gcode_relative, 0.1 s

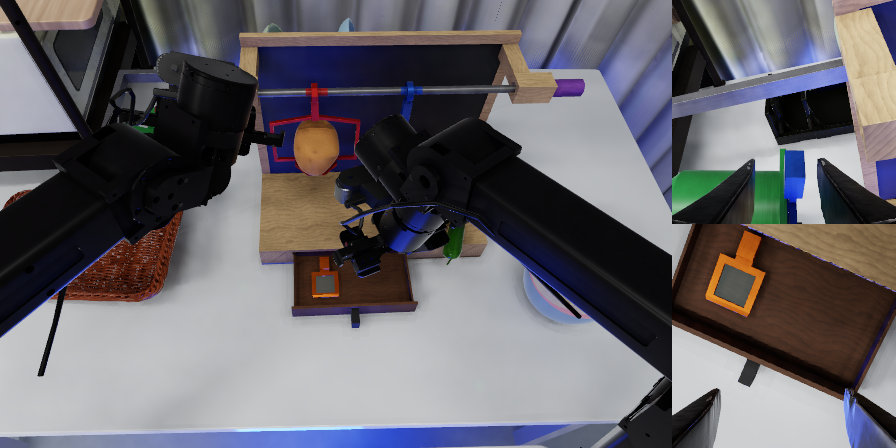R 297 -88 160, 16 16 -97, 42 -91 -8, 57. L 428 132 299, 89 15 -43, 3 -96 -27, 30. Camera -4 -4 699, 55 -4 -84, -3 -100 3

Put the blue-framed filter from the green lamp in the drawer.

T1 G91 G1 X0.0 Y0.0 Z0.0 A0.0 B0.0 C0.0 S57.8
T2 G91 G1 X0.5 Y-0.1 Z0.4 A-0.2 B0.0 C0.2 S29.8
